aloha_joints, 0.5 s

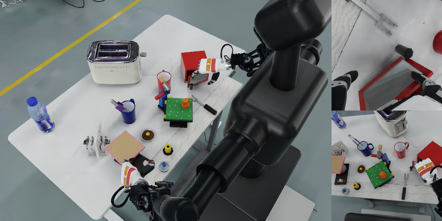R joints 22 -46 26 96 -127 -13 -19, 389 -224 70, 26 22 -94, 81 47 34, 78, tips -15 82 203, -18 182 213, -23 117 143, -43 121 142, -62 127 142. L joints -21 87 -9 -108 32 15 -22, 285 331 160, 12 -87 -49, 93 27 -25, 66, tips 0 104 184, 6 193 188, 14 135 130, 34 139 128, 53 146 128. Camera -84 644 1135, 37 -46 -81, -78 -63 0
[-0.370, 1.517, -0.162, -1.891, 0.561, 0.266, -0.389, 0.69, 0.000, 0.104, 0.184, 0.006, 0.193, 0.188, 0.014, 0.135, 0.130, 0.034, 0.139, 0.128, 0.053, 0.146, 0.128, 0.377, -0.811, 0.451, 1.680, -2.219, -0.227, -0.334, 0.75, -0.015, 0.082, 0.203, -0.018, 0.182, 0.213, -0.023, 0.117, 0.143, -0.043, 0.121, 0.142, -0.062, 0.127, 0.142]

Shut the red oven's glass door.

[-0.370, 1.517, -0.162, -1.891, 0.561, 0.266, -0.389, 0.74, 0.000, 0.104, 0.184, 0.006, 0.193, 0.188, 0.014, 0.135, 0.130, 0.034, 0.139, 0.128, 0.053, 0.146, 0.127, 0.422, -0.789, 0.458, 1.613, -2.220, -0.205, -0.312, 0.81, -0.015, 0.083, 0.203, -0.018, 0.181, 0.213, -0.023, 0.117, 0.143, -0.043, 0.121, 0.142, -0.062, 0.127, 0.142]
